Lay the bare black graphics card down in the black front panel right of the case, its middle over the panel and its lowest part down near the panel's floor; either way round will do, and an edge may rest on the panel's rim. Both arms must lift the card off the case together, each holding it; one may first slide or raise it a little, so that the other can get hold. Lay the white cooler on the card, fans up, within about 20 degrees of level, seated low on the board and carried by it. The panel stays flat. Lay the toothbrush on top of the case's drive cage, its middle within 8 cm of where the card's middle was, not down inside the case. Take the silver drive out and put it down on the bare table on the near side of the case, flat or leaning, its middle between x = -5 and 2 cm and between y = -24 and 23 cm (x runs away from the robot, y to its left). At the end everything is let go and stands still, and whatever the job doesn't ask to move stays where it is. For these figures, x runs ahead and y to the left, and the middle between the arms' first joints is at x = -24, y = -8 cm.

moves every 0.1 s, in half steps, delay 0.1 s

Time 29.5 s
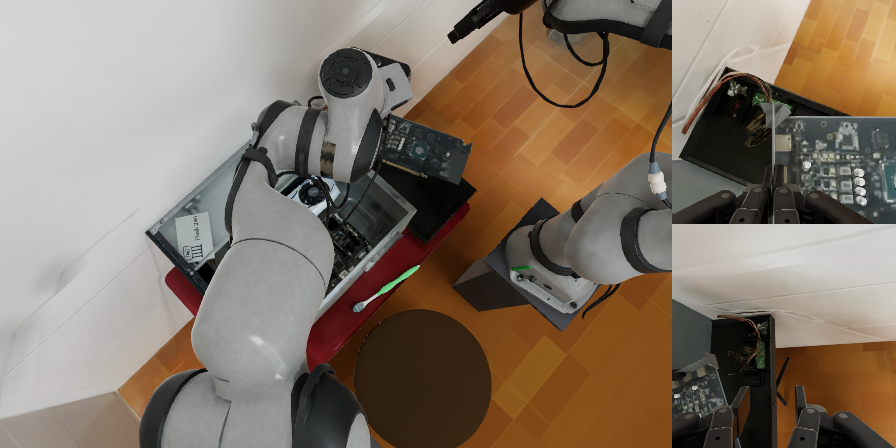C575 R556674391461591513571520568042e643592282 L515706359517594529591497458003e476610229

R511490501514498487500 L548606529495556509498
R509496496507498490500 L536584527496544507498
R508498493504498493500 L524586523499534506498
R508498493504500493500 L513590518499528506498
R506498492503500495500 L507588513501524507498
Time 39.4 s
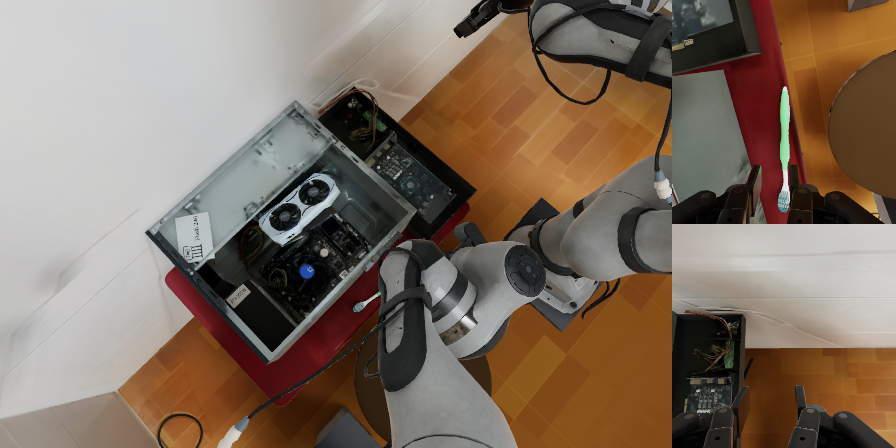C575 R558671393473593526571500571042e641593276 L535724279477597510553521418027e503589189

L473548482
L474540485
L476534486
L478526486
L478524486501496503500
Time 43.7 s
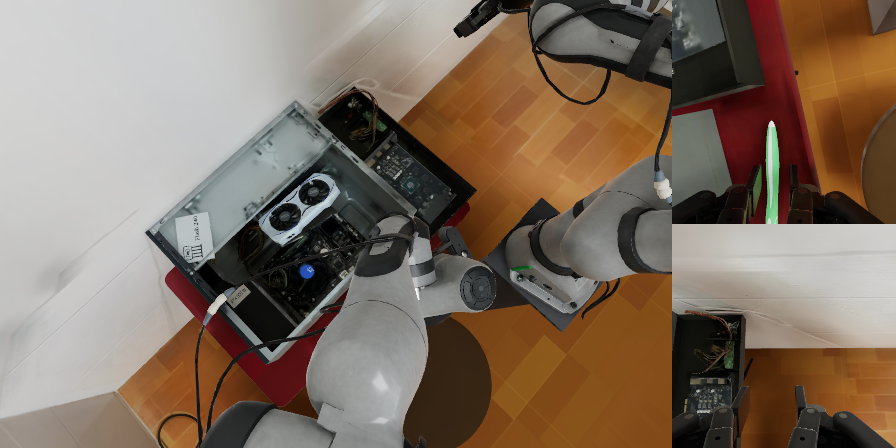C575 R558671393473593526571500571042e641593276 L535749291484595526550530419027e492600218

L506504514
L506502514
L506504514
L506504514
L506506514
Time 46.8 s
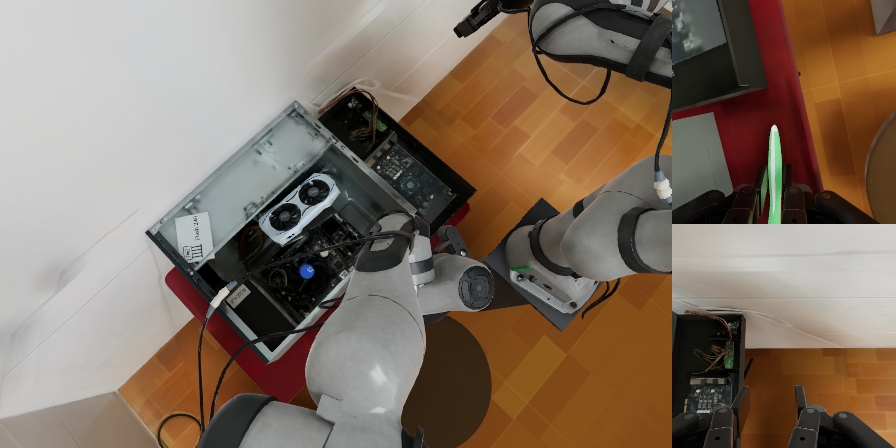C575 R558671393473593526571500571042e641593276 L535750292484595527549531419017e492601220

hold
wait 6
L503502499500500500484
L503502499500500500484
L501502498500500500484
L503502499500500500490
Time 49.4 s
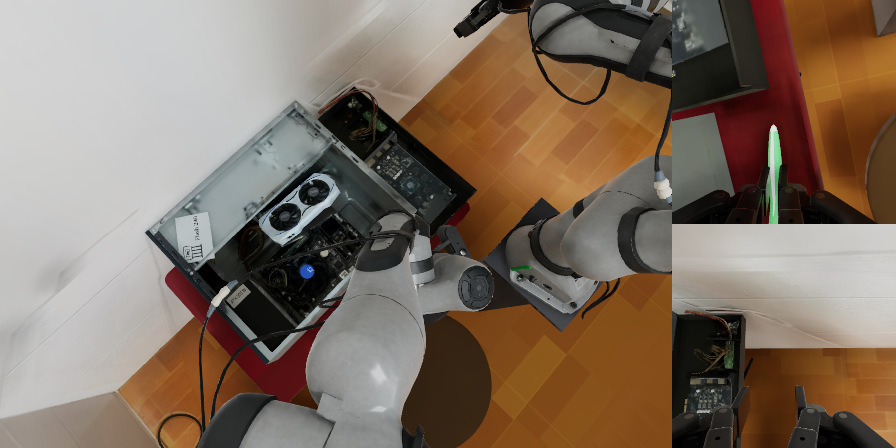C575 R558671393473593526571500571042e641593276 L536750292485595527550531419010e492600219

L506386474
L488358476504494506491
L472344475506492510491
L460336473507488513491
L455338473508488515491
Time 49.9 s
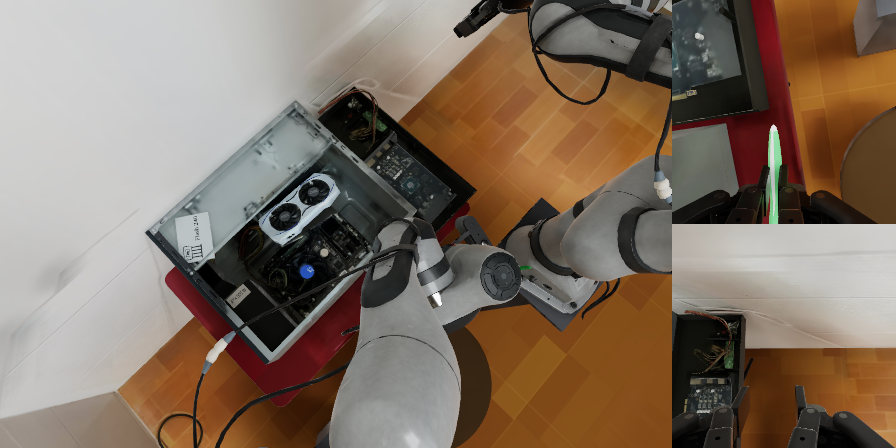C575 R558671393473593526571500571042e641593276 L543733290489597523556525421010e497593206

L451342473507486517491
L452346475506486514491
L449354485505486512491
L445356497504486509491
L435366514502486505491
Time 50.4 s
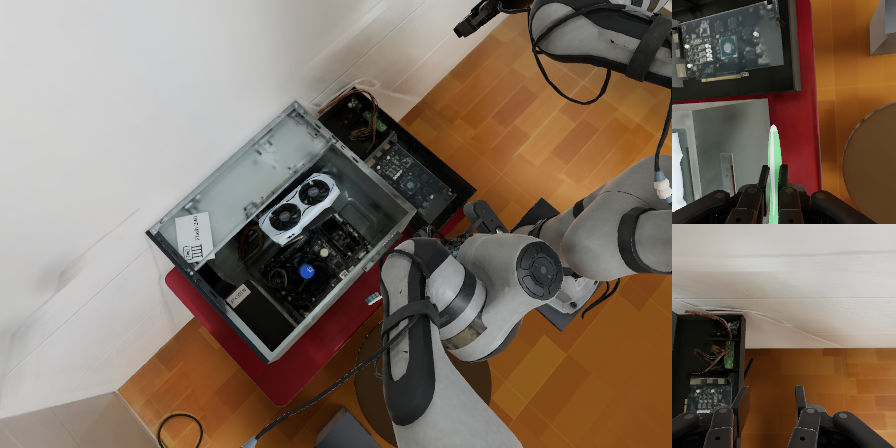C575 R558671393473593526571500571042e641593276 L538708290482595524563530428010e506588180

L428376526500486504491
L447414516497492501491
L470450502
L489476490
L497486483
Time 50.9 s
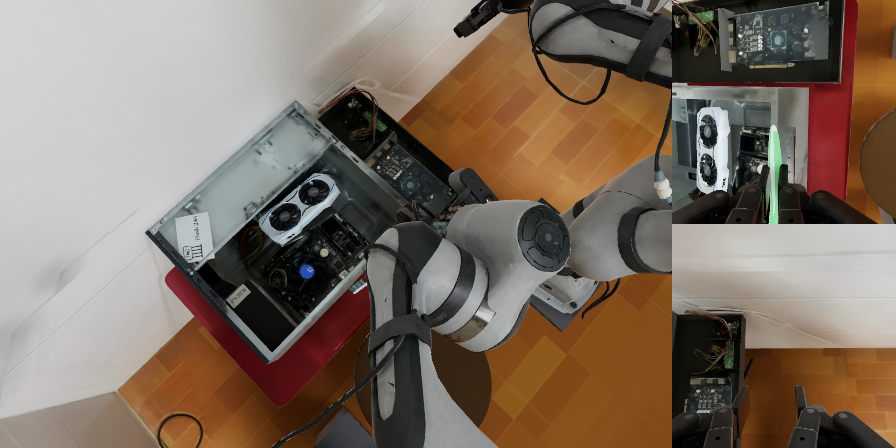C575 R558671393473593526571500571042e641593276 L528691295478595524568532434010e507588173

L498488481
L500488482
L500488482
L500488482
L500488482
L500488482
L498486486
L495484488
L493486492
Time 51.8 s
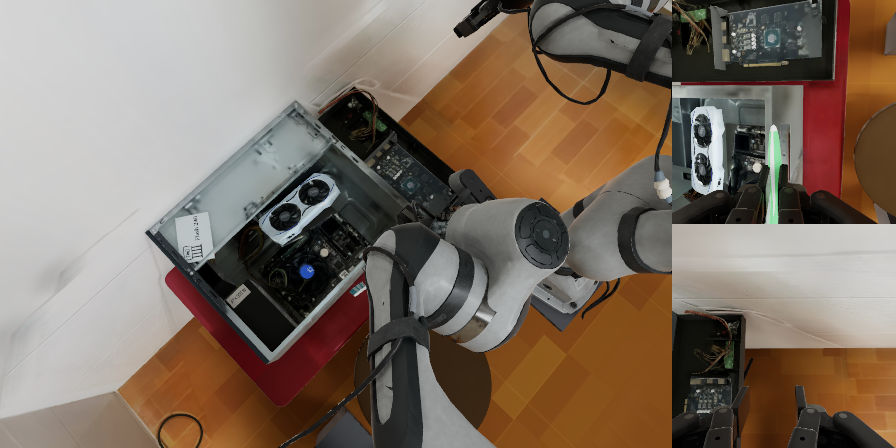C575 R558671393473593526571500571042e641593276 L529691294479595522567530432010e507588173

L493492496
L495498497
L494502499
L494504499
L494504499
L495504497
L496504498
L496504498
L496504498
L496504498
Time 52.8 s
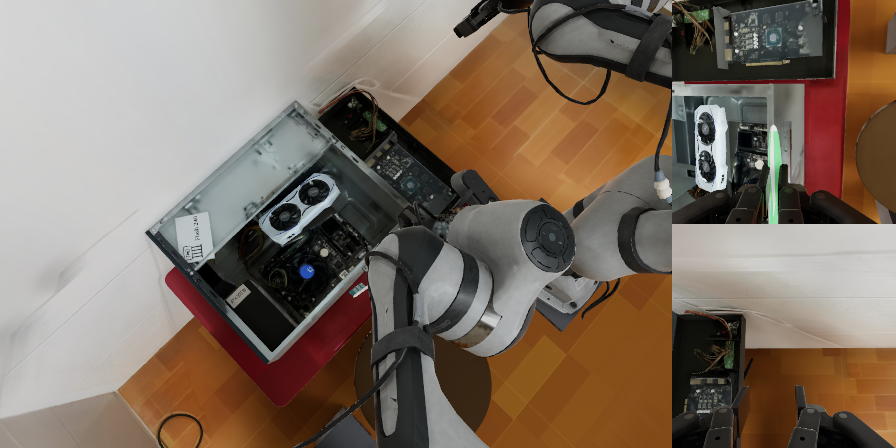C575 R558671393473593526571500571042e641593276 L529689293479595522567531432010e508588171

L496502498
L480504512
L464504527
L445506546
L434508563
L432508576
L434512585
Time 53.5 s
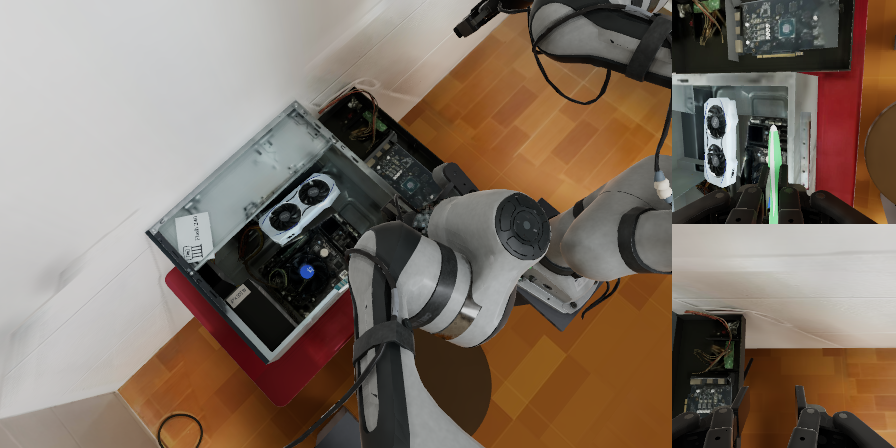C575 R558671393473593526571500571042e641593276 L520689297477595522567531433010e507588173

L438516592
L439518593
L438520594
L438520596
L438520594
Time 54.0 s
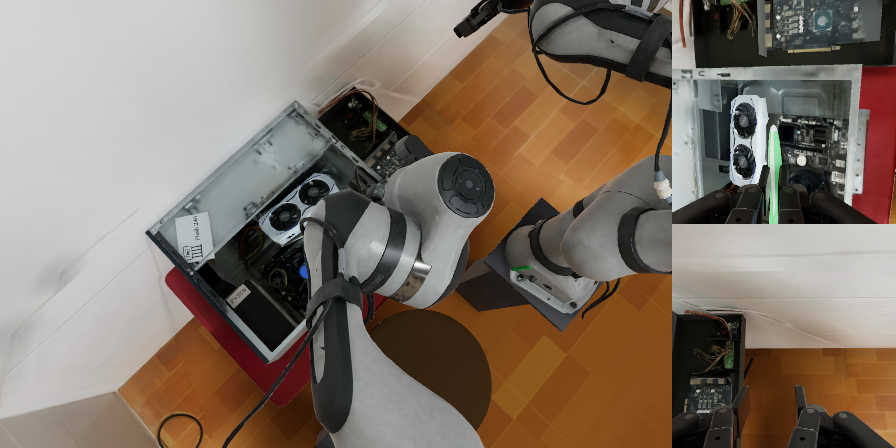C575 R558671393473593526571500571042e641593276 L507689308477595522568532433010e503587182

L437520593
L437520593
L438520592
L435522593
L434524594
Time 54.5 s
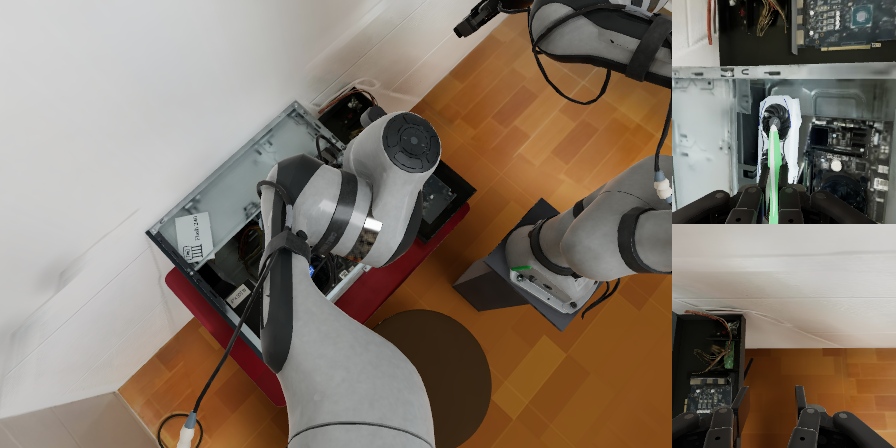C575 R558671393473593526571500571042e641593276 L494689320478595522568531433010e495589193

L433524592
L432528593
L430532592
L436534586
L438546583
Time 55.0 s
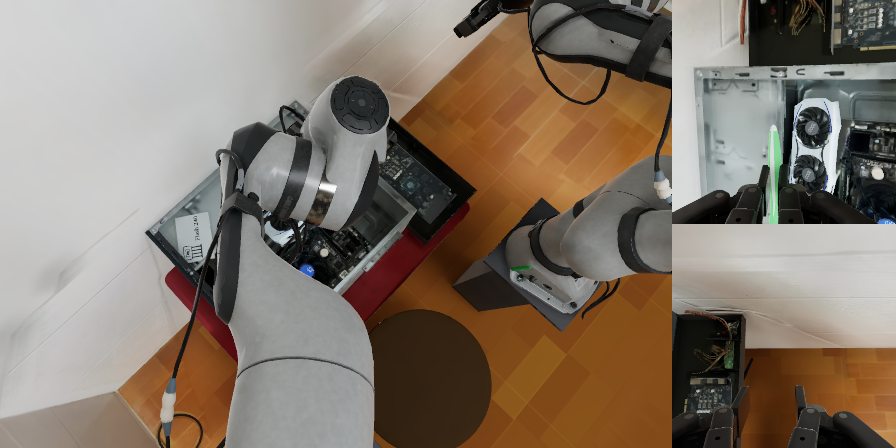C575 R558671393473593526571500571042e641593276 L481690333479595523568531433010e488592204

L440556577
L457554561
L467562551
L476564544
L484556537
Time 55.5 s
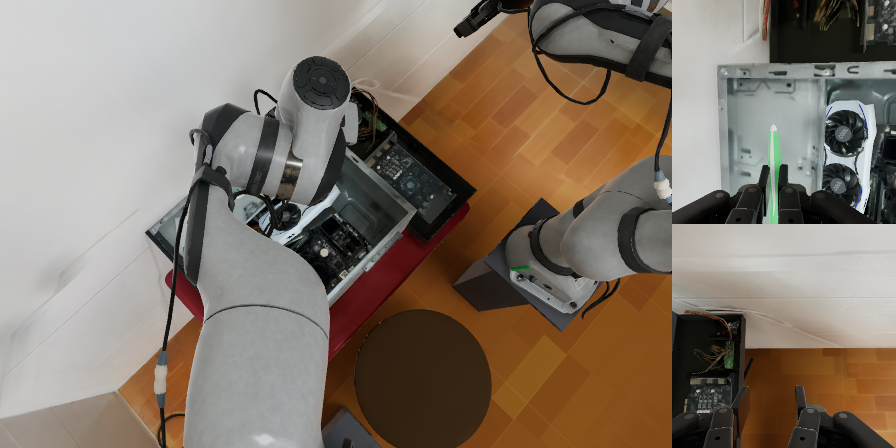C575 R558671393473593526571500571042e641593276 L472695342480595523568530433010e481597213

L487556534
L490556533
L494550530
L494550529
L498550526
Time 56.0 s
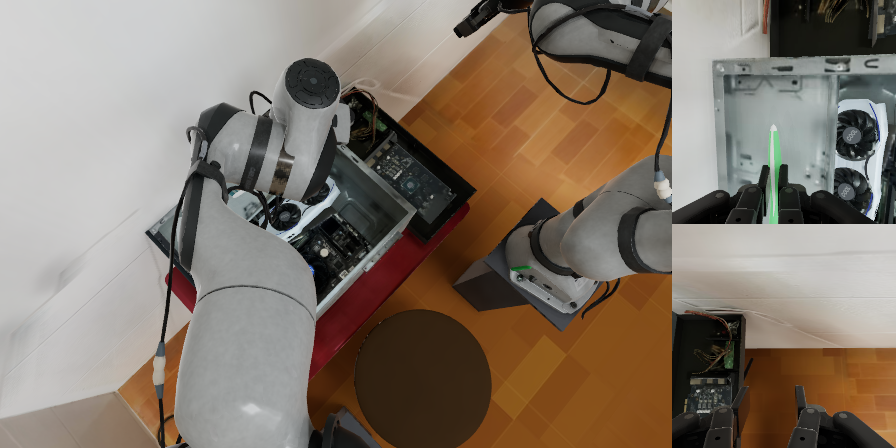C575 R558671393473593526571500571042e641593276 L470700344480596521568529432010e479600216

L501546525
L502546523
L502548523
L503546521
L503546521
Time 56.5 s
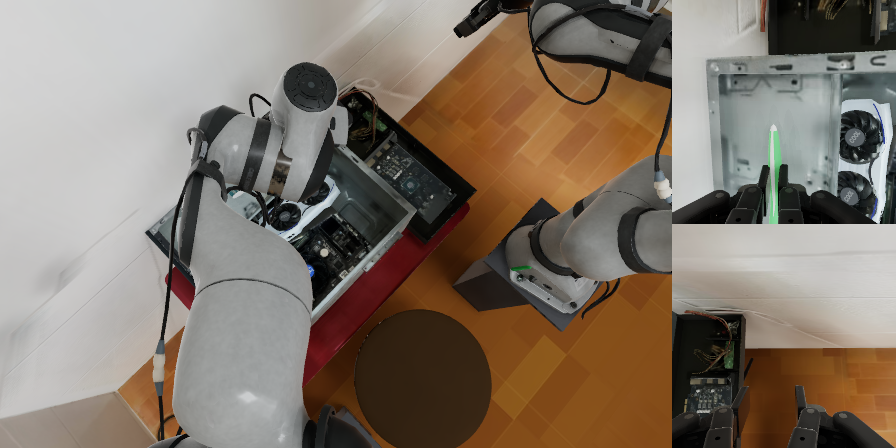C575 R558671393473593526571500571042e641593276 L469703344480596521567529432010e478601218

L503542520
L503538520
L503534520504498505491
L503532520504498505491
L504532518
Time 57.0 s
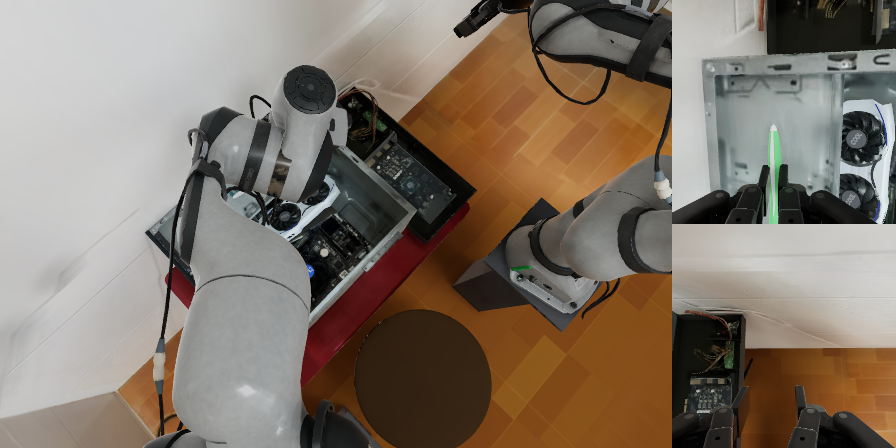C575 R558671393473593526571500571042e641593276 L469705345480596522567529432010e478601218

L505532516
L505534516
L503534515
L503534515
L503534515
L503534515
L503534515
L506532514
L506522510
